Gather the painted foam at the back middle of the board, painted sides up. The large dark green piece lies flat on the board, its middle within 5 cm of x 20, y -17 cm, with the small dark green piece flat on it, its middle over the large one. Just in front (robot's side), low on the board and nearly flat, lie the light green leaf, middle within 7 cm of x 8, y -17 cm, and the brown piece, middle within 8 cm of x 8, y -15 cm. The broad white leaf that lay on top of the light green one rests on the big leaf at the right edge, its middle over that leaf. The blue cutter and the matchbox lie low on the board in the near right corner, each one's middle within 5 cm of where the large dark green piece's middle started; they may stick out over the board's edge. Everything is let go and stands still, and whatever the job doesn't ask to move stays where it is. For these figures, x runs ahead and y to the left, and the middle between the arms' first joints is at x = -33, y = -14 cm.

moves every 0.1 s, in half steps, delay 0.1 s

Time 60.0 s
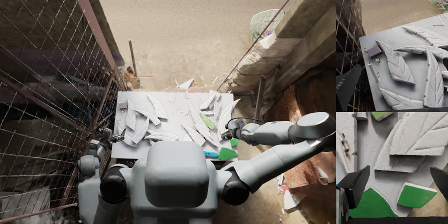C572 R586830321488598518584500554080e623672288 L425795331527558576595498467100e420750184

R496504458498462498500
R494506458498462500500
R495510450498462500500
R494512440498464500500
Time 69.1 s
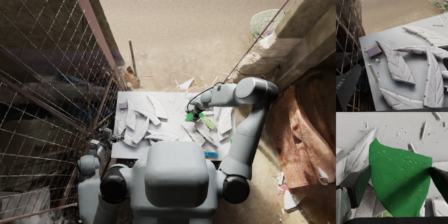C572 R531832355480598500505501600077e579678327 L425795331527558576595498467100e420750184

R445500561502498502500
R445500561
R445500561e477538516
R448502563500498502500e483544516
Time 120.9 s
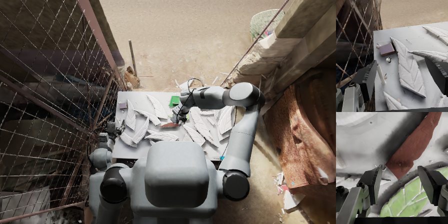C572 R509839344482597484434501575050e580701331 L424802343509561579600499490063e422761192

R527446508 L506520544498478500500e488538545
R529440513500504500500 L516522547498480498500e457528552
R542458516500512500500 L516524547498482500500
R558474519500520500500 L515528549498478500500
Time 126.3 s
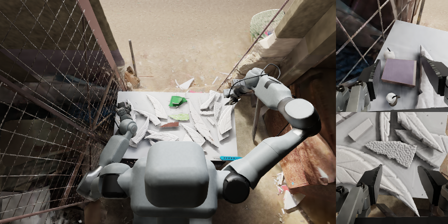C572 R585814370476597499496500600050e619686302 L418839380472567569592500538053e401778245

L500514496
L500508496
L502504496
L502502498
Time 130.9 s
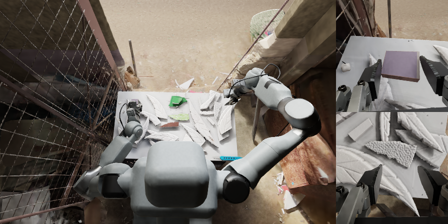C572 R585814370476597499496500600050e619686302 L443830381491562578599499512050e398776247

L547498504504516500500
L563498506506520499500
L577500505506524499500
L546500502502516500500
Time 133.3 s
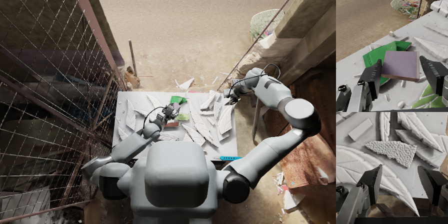C572 R585814370476597499496500600050e619686302 L513830371550555567581500441050e403779264

L545498486500512500500
L561498482500518500500
L574496479502520500500
L545498488502512500500
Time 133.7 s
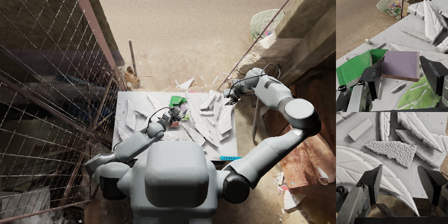C572 R585814370476597499496500600050e619686302 L524830367557555561573500432050e406780268

L546500482500512500500
L558498478500516500500
L574496473500520500500
L545498486500514500500
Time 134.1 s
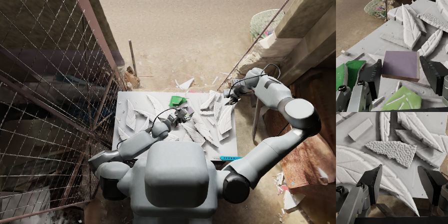C572 R585814370476597499496500600050e619686302 L535830363563554555566500425050e409781272

L540498478500512500500
L549500467500514502500
L566498456500518502500e521500530
L542498474500512502500e513496529
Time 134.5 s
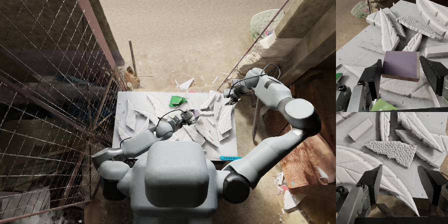C572 R585814370476597499496500600050e619686302 L545830357568555548558500418050e413782276

L535498471498510502500
L542500456498512504500
L555496443498514502500
L537494462500510502500
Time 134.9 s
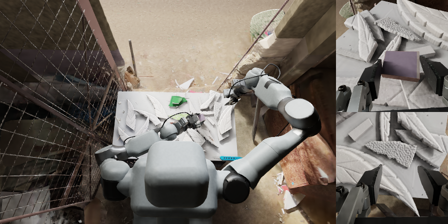C572 R585814370476597499496500600050e619686302 L553831349571557542551500414050e416782280

L535494463500510502500
L540496454500512502500e516498523
L553494439498514502500e521498526
L535494463500510502500
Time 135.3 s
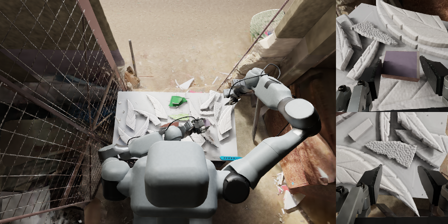C572 R585814370476597499496500600050e619686302 L560831340572559536544501410050e419782282

L536492460500510502500
L540496452498512504500
L551496439498514502500
L533494463500508500500e517492531
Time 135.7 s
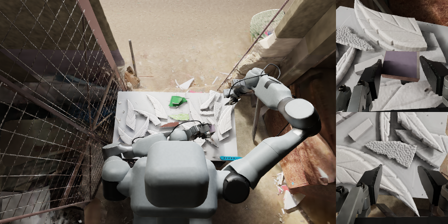C572 R585814370476597499496500600050e619686302 L568831331573561530537501407050e423783285

L531498463498508502500e517490537
L538500456500512504500
L551498441500516504500
L532500461500510504500
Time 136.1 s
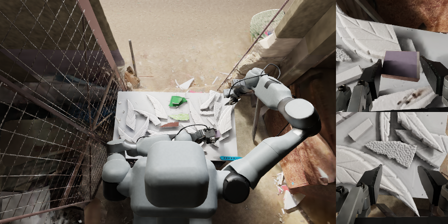C572 R585814370476597499496500600050e619686302 L575831321574563524530500405050e428782290

L531498463500508502500
L538500454498510504500e534488537
L549498439498514504500e544484546
L531496467502510502500
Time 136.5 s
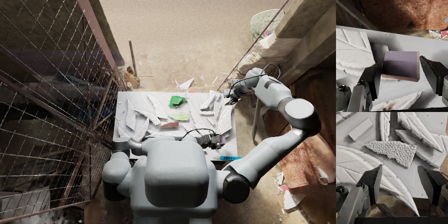C572 R585814370476597499496500600050e619686302 L583831312574564517523500403050e434782293

L529508463500510504500
L536514456498514504500e541488528
L543510448498516504500e548484536
L524508476500508504500
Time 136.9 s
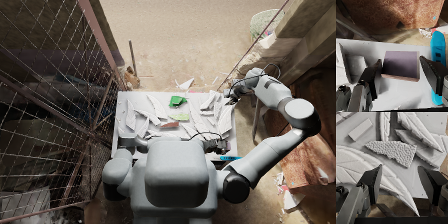C572 R585814370476597499496500600050e619686302 L590832303574566510515499401050e441780298

L511520489
L504532498e509490515
L501536494e510490517
L502528498
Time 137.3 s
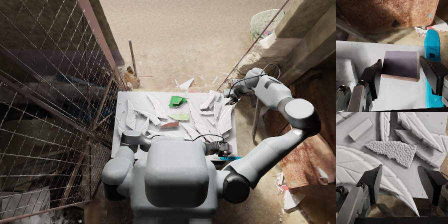C572 R585814370476597499496500600050e619686302 L592837300574567509513499401050e445778301

L502522498
L504516498
L504514496
L504512496e507492513
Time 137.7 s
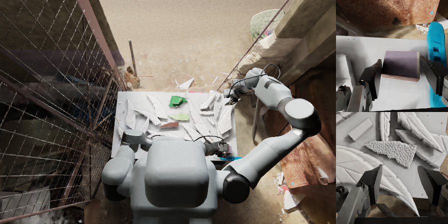C572 R585814370476597499496500600050e619686302 L592841300573567509513500401050e446778302

L504512496e507490515
L502510502
L502510500
L502504500
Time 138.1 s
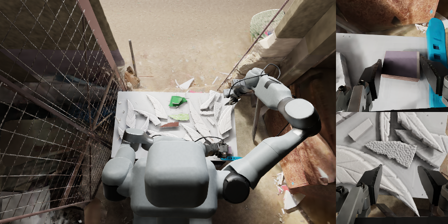C572 R585814370476597499496500600050e619686302 L592844299573567509513499401050e447777303

hold
L504498498
L504498498
hold
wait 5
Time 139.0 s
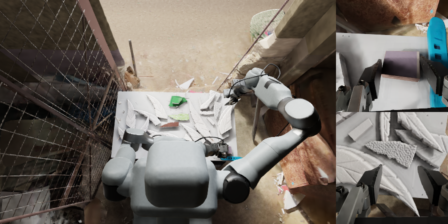C572 R585814370476597499496500600050e619686302 L593844299574567509512500401050e447777303

L500500500500500500514
L500500500500500500510
L500500500500500500507
hold
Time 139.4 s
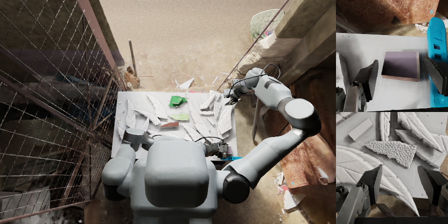C572 R585814370476597499496500600050e619686302 L593844299574567509512500401059e447777303

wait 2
L494474501
L488450499
L476420504
L467406509
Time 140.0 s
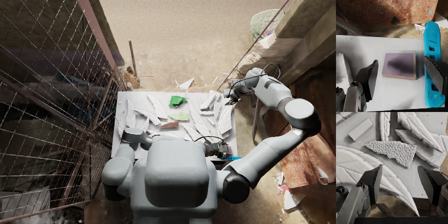C572 R585814370476597499496500600050e619686302 L591838298573568509512499401060e445776305

L457402516
L454404518e450454547
L471440515e469462539
L493474509
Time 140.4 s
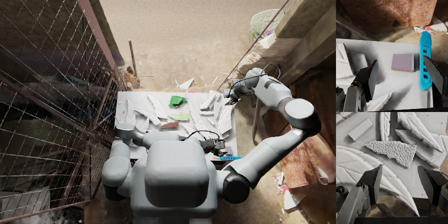C572 R585814370476597499496500600050e619686302 L582822301573567509513499401060e437771309

hold
hold
hold
hold
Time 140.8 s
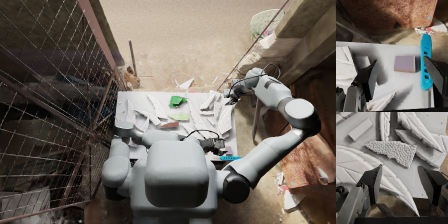C572 R585814370476597499496500600050e619686302 L582820301574567509512500401060e436770311

hold
hold
hold
hold
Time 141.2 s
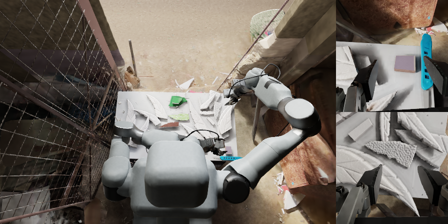C572 R585814370476597499496500600050e619686302 L582820302574567509512500401060e436770311

hold
hold
hold
hold
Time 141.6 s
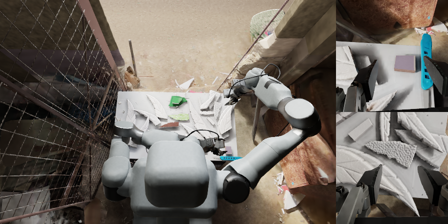C572 R585814370476597499496500600050e619686302 L582820302574567509512500401060e436770311

hold
hold
hold
hold
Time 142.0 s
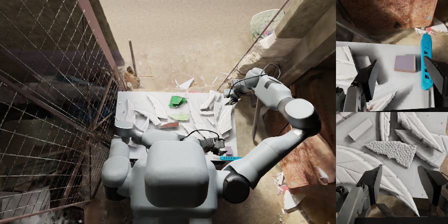C572 R585814370476597499496500600050e619686302 L582820302574567509512500401060e436770311

done
